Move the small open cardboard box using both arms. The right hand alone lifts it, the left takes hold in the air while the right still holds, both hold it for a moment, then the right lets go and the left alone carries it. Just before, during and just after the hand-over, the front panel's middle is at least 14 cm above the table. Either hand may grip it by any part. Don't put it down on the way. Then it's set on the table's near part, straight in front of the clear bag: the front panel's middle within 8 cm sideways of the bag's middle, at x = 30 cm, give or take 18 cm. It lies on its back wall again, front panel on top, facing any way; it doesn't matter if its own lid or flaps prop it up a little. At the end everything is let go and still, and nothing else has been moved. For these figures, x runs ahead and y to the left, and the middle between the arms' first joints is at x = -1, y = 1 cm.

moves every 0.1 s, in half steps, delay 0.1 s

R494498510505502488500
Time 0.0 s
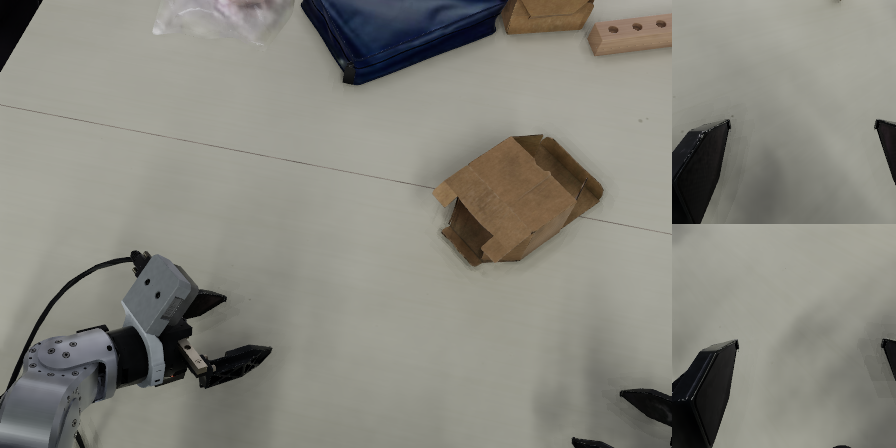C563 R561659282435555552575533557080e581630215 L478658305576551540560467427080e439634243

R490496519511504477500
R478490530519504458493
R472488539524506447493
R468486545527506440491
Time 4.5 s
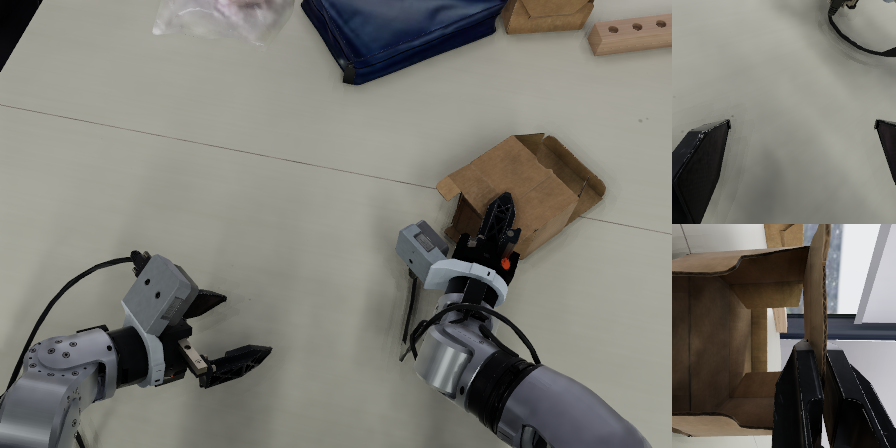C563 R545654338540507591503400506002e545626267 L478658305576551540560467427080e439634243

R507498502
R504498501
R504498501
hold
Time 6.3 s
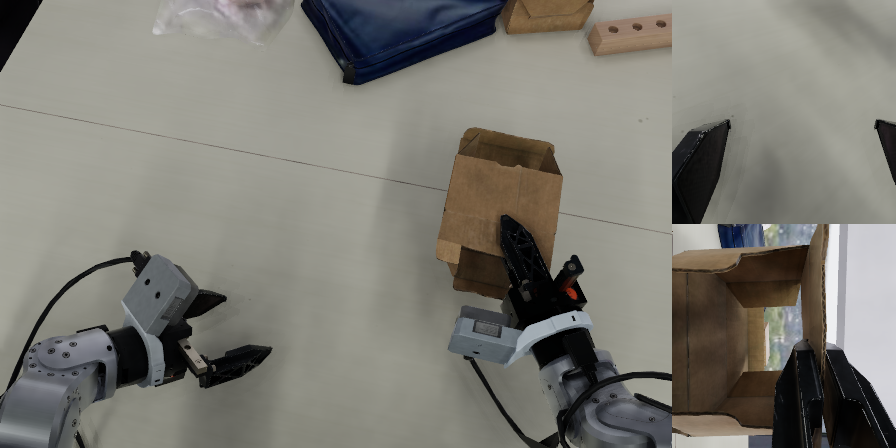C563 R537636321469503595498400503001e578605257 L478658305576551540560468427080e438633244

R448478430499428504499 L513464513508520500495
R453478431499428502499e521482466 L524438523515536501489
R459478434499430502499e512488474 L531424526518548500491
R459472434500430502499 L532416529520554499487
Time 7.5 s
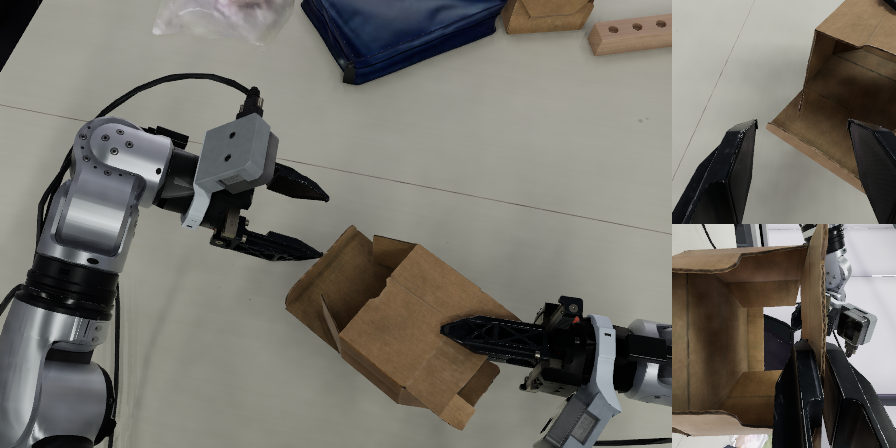C563 R520625292402503518497400500001e579596254 L498627315589544488488498401048e449618277

R499488506 L514498497501508498500
R499488506 L506494499
R499488506 L504490501
R499492506 L504490501
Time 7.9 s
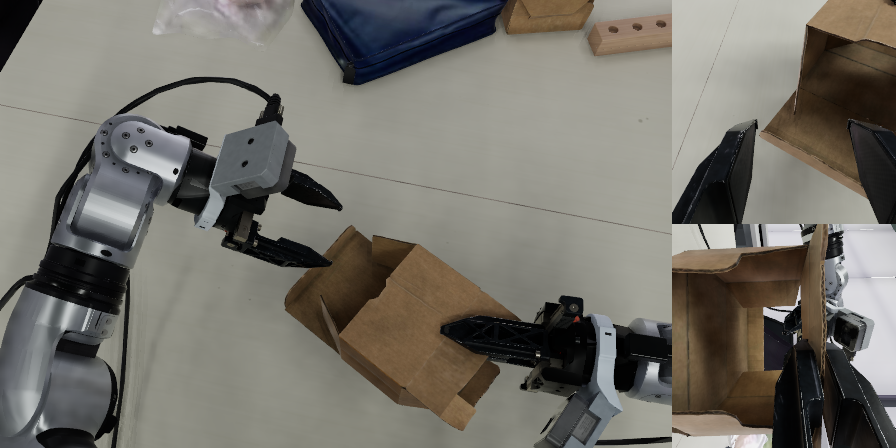C563 R520624292402502518498400500001e579596254 L500629315588545484483498402048e449617278

R501494504 L504490501
L504492499
L504496499
hold
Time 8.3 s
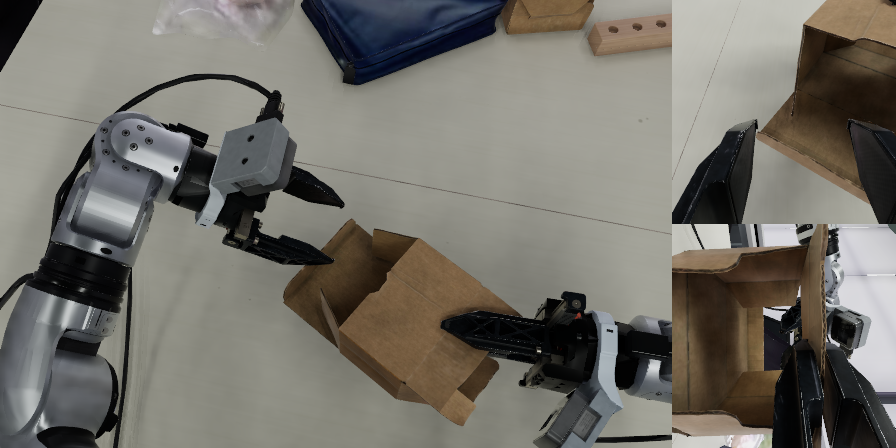C563 R520623292402501519499400500001e580596254 L501628315588544484482499402048e450616279

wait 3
L524508496
L546516493
L557522488500498502493
L553526487500498502493
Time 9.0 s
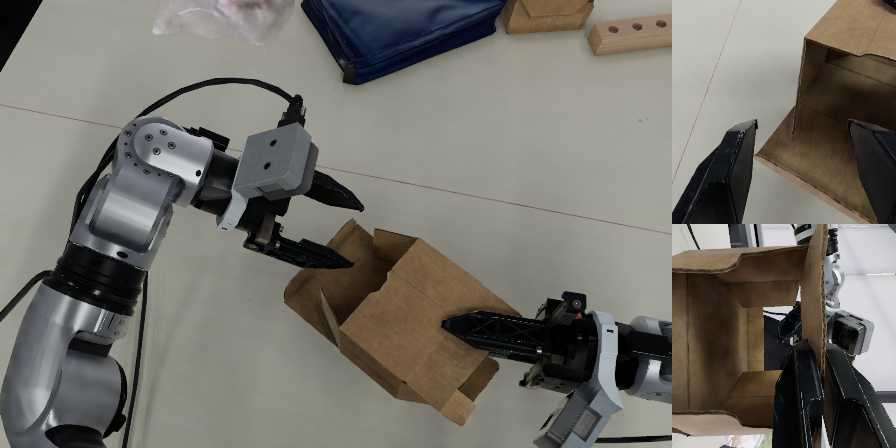C563 R520623292402501519499400500001e580596254 L506629314588544483482499402047e451618279

L545526489500498502491
L541524490500498502494e507506502
L521518495501498504460e500498502
L509508496499500502463
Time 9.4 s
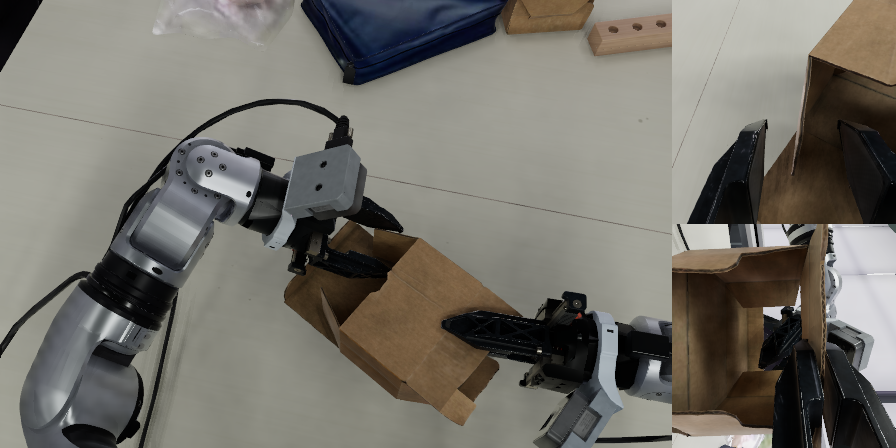C563 R520623292402501519499400500001e580596254 L514633312588544484483499402030e453620279

L500500500500500500478
hold
hold
hold
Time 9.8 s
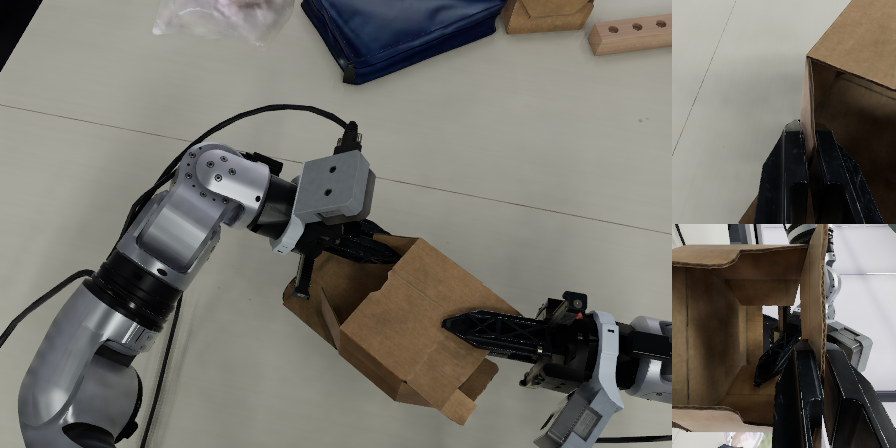C563 R520623292402500519500400500002e580596254 L515633311588545484483499402001e453620280

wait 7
R500502500500500500522
R500502500500500500522
R500502500500500500514
hold
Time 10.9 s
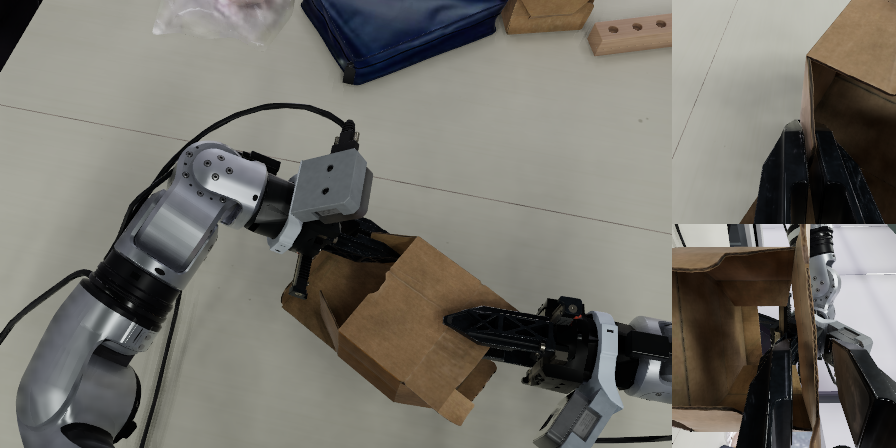C563 R520623292402500519500400500021e580596254 L515633312588544484483499401001e453620279

hold
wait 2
R522500497 L475502506500494500499
R541500492 L449502510500488500499
R573500487500500498505 L419500515502474500499
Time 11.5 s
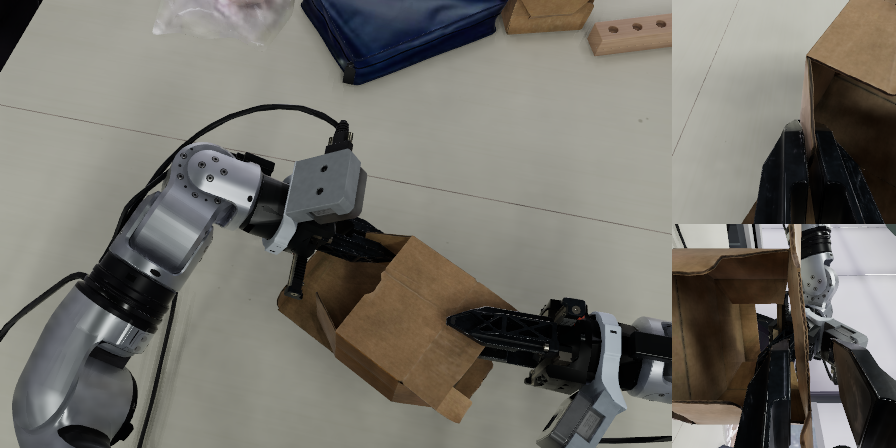C563 R522623292402500519500400500022e580596254 L512634312588545487486499401001e451620278

R590502482500500498505 L405496516501464498499
R582504482 L401496517503452497499
R562504485 L405492516505446495499
R533500492 L407492516505444497499
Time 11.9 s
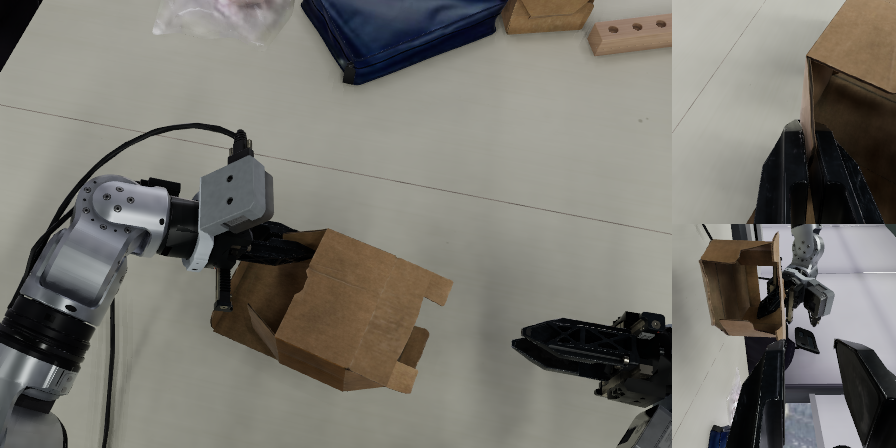C563 R535623289402500519500400499026e582596250 L494637315588547508511496401001e440618268

R516500498 L406490520507444496499
R504500501 L398496522509444496499
L391504524509442496499
L381510528510444498499
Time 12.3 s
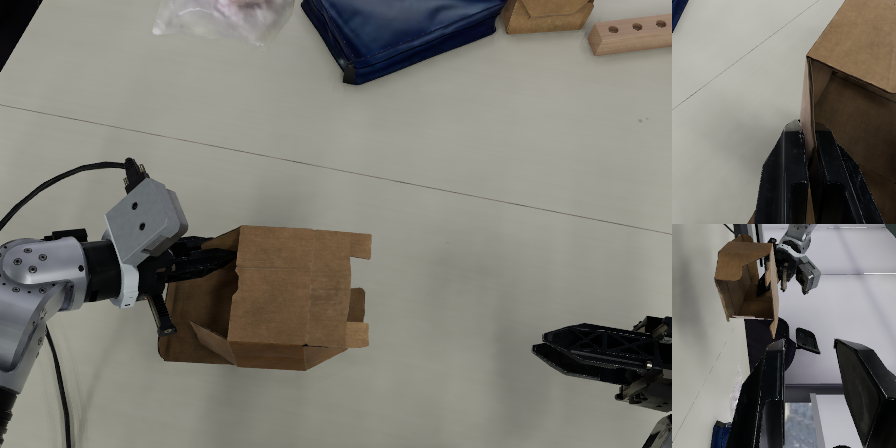C563 R538623289402500519500400500026e583596249 L475640317580547538545496411001e433617255

L376516530508444500499
L367532528506444501499
L360544523505444503499
L367554520503448503499
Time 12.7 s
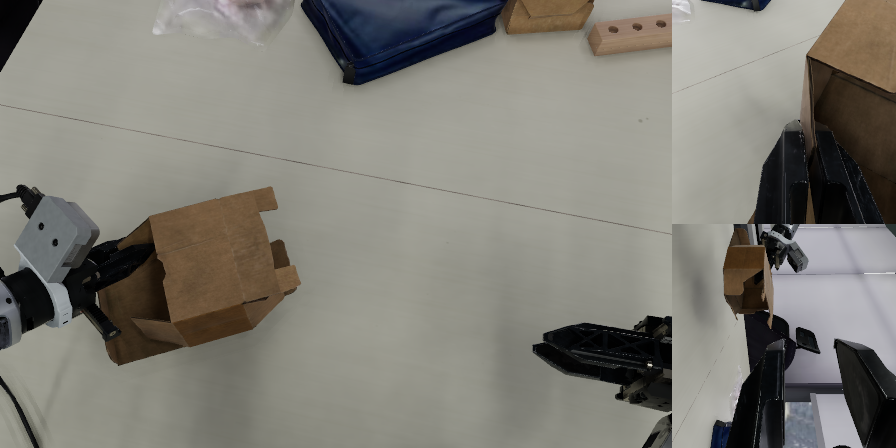C563 R538623289402500519499400500026e583596249 L454645321563544564572497431001e431619247

Re503510497 L378562515499450504499
Re503510497 L417574507497468505499
L451588499495486505499
L476578493495498505499
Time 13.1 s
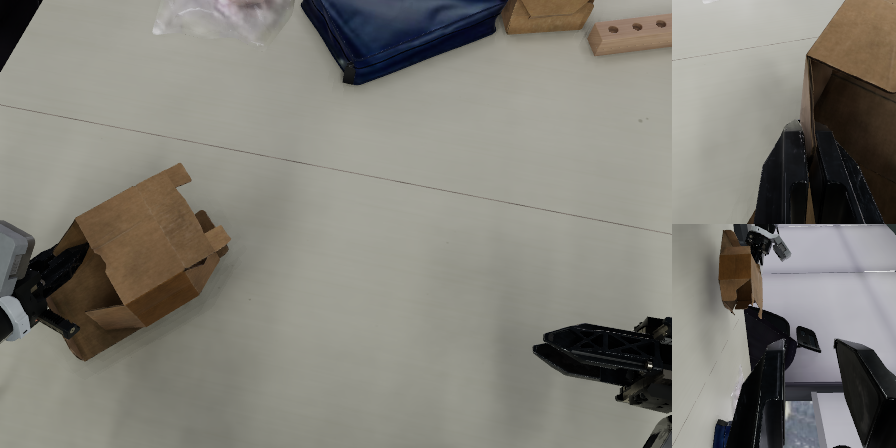C563 R538623289402500519500400500026e583597249 L436654325545541579588498452001e434625248

L487566487493500506499
L492542485493502506499
L497524488495502505499
L498514490495502505499
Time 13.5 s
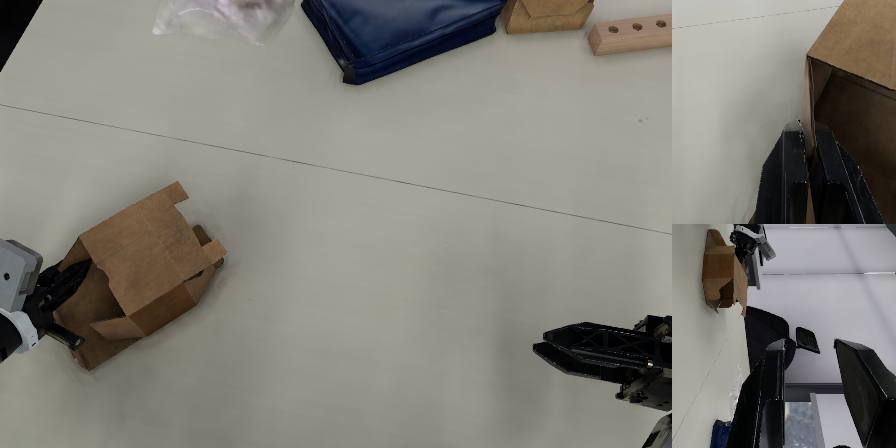C563 R538623289402501519499400499026e583597249 L434663325543543579588499453001e437629252

L500512492
L502512493
L501510494
L501508494
